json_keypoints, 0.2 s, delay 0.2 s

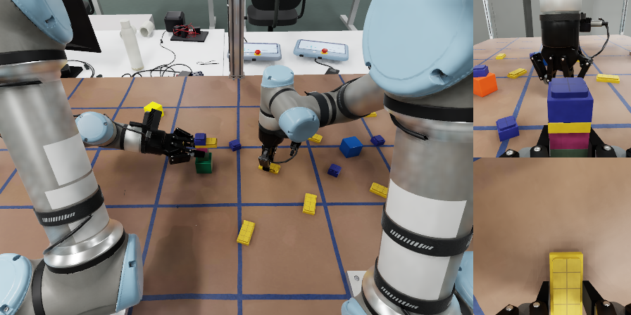R 458 -95 17, 0 0 -100, -92 40 0, 33. L 460 110 81, 1 -97 -26, -100 -1 -1, 32. Camera -138 6 668, 69 0 -72, -1 -100 -1
{"right": {"points": [458.0, -95.6, 136.6, 482.6, -106.0, 16.6, 433.7, -84.5, 16.6]}, "left": {"points": [458.6, 225.9, 112.4, 434.0, 109.8, 80.9, 486.1, 110.3, 81.2]}}

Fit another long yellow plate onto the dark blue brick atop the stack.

{"right": {"points": [456.9, -94.4, 165.5, 466.3, -97.9, 45.5, 447.8, -90.2, 45.5]}, "left": {"points": [458.7, 225.9, 112.6, 450.1, 110.0, 81.2, 470.3, 110.2, 81.4]}}
